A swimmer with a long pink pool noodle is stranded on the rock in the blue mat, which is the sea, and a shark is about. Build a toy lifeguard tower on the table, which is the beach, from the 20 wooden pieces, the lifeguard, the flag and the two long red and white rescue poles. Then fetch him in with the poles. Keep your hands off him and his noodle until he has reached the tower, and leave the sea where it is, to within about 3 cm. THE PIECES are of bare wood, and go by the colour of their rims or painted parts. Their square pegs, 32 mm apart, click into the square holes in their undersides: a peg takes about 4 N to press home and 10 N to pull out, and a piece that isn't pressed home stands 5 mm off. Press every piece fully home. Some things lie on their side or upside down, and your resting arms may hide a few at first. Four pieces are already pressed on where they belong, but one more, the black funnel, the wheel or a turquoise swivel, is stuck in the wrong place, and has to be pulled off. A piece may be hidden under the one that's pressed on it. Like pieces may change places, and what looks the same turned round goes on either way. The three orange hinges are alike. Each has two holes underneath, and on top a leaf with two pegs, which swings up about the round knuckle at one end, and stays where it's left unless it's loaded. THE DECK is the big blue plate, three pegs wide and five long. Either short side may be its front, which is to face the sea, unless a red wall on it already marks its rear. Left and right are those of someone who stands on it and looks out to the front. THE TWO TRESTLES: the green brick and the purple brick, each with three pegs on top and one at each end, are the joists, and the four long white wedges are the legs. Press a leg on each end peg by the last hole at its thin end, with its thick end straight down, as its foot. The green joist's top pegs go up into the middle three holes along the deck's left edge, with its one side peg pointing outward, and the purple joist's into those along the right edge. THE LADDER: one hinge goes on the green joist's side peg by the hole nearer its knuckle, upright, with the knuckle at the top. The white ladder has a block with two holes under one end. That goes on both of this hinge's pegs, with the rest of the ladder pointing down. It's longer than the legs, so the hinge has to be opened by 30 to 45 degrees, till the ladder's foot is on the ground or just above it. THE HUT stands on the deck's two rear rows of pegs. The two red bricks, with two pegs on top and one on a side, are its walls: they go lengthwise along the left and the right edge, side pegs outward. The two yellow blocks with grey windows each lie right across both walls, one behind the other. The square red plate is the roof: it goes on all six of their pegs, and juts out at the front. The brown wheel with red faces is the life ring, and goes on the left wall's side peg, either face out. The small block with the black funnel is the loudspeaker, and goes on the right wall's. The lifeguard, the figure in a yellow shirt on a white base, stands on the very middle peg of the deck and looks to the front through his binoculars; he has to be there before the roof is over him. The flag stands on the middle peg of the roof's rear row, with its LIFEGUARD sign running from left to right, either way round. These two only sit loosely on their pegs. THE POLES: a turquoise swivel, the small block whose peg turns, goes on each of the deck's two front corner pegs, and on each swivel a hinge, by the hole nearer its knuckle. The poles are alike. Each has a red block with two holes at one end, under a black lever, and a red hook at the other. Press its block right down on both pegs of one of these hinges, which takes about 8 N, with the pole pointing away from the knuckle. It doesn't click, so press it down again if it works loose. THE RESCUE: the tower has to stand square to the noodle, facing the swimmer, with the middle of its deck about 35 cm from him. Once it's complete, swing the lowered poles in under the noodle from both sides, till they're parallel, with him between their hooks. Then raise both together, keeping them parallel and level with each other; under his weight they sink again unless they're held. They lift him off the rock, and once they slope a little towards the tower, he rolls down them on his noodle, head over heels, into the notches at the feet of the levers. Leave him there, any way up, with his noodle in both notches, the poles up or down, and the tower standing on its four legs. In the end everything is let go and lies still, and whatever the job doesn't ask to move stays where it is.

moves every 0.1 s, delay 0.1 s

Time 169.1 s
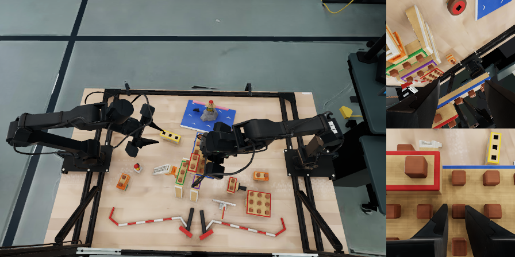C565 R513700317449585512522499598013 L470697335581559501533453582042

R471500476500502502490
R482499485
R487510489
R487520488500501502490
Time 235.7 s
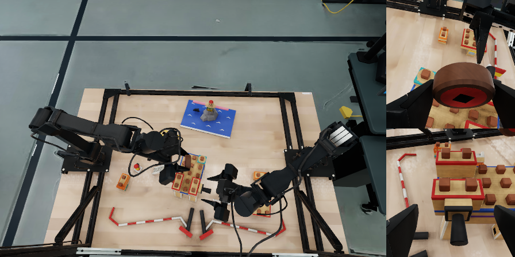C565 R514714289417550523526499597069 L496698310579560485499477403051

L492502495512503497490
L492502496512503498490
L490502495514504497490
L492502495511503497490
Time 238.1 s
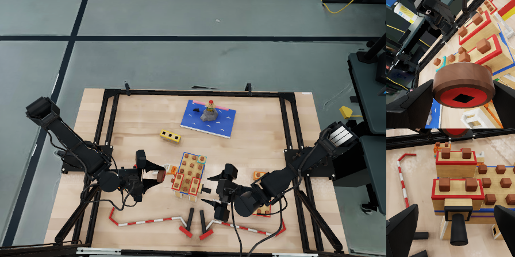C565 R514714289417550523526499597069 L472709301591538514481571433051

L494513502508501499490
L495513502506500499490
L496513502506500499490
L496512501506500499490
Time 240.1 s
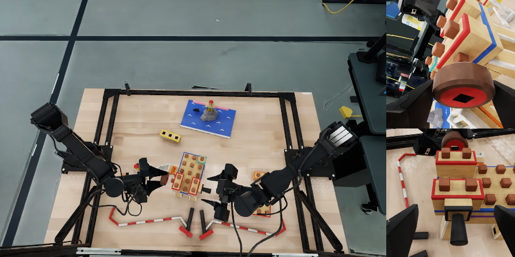C565 R514714289417550523526499597069 L475720300593531520483584448051

L504502499
hold
hold
hold
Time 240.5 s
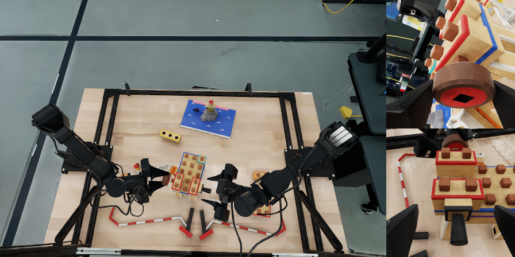C565 R514714289417550523526499597069 L476720300593530520484584449051

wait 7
R494504502
R487508504
R484510505
R485509505
R489507503
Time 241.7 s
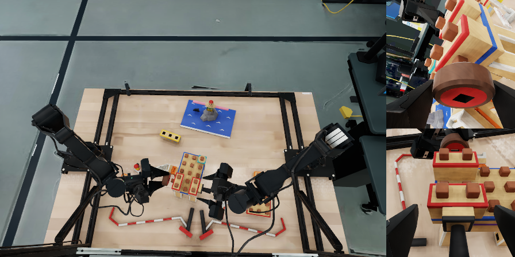C565 R510717291417550523526500596069 L476720300593530520484584449051

R491506502
R492505501
R493504502
R494504502
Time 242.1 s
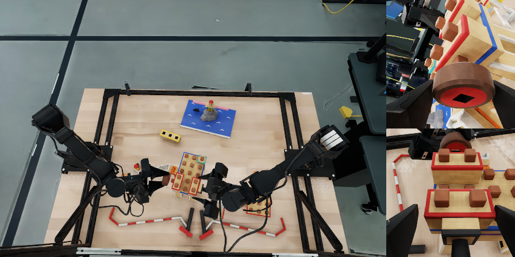C565 R506719292417550523526500596069 L476720300593530520484584449051

R496503501
R497502500
R497503501
R496503501
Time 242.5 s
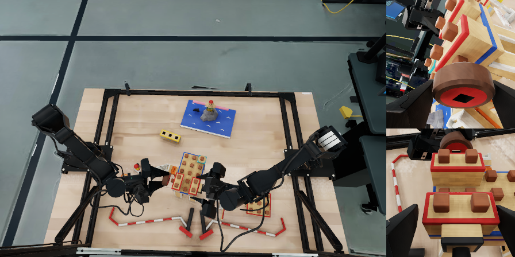C565 R504720292417550523526500596069 L476720300593530520484584449051

R496503502
R497502501
R498501500500500500460
R500501500500500500460
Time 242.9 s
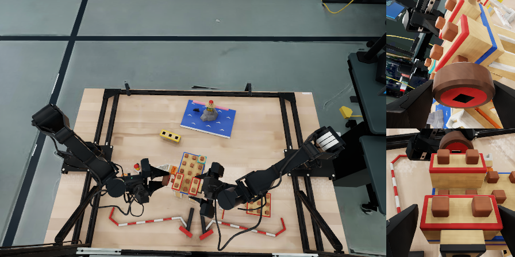C565 R503720293417550523526500596066 L476720300593530520484584449051

R500500500500500500460
R500501500500500500460
R500501500500500500460
hold
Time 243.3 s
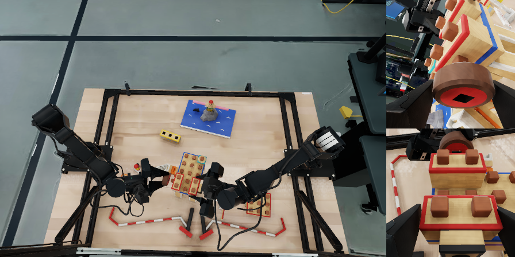C565 R503720293417550523526500596063 L476720300593530520484584449051

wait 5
L501498500501500499490
L501498499
L503499499
L504500499
L504499499
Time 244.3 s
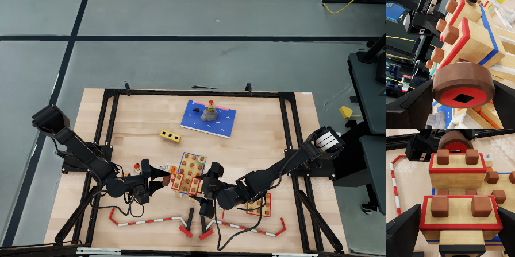C565 R503720293417550523526500596063 L477720300593530520484585450051

L504499499
L505500499
L505500499
L504500499
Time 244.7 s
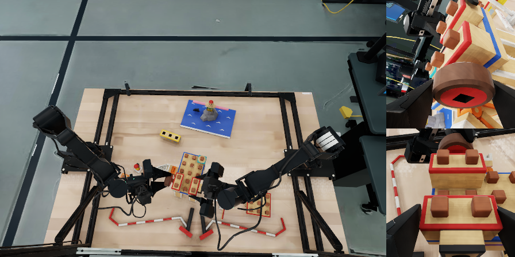C565 R503720293417550523526500596063 L478720299593530520484585449051

L504500498
L503500499
L502499500
hold
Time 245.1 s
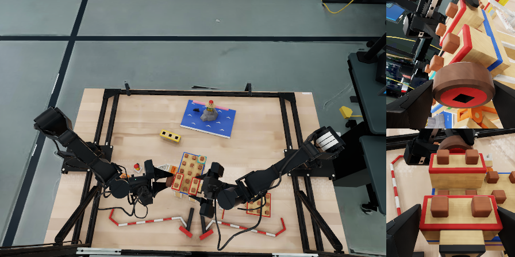C565 R503720293417550523526500596063 L480720299593530520484585449051

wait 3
L502500500
L504499499
L504500499
R499499501 L503499499500501499490
